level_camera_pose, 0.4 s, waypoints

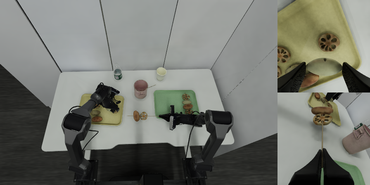R 158 968 393, -87 40 29, 0 -59 81, 1. L -174 961 442, -1 100 -1, 85 0 -53, 68. Camera 1034, 1 86 50, 100 -2 0
R539742348413540529500441581001 L457740360499600499585500447068

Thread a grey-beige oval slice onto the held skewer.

R539742348413540529500441580000 L460739357500600503560502420066
